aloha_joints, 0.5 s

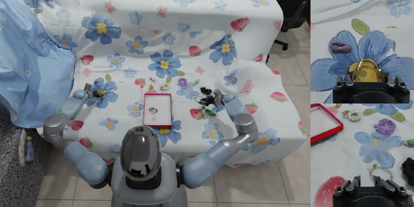R joints 32 37 -103 55 77 1 -43, 623 -388 56, 40 48 -78, 77 -64 0, 29. L joints -21 -39 81 -55 -85 20 14, 702 418 34, 59 -17 -79, -35 -93 -6, 60. Camera -137 -48 1365, 49 1 -87, 1 -100 0
[-0.371, -0.679, 1.407, -0.963, -1.477, 0.354, 0.246, 0.58, 0.563, 0.640, -1.794, 0.960, 1.341, 0.014, -0.747, 0.28]

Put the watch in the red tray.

[-0.470, -0.621, 1.400, -1.053, -1.465, 0.441, 0.239, 0.29, 0.563, 0.640, -1.794, 0.960, 1.341, 0.014, -0.747, 0.29]
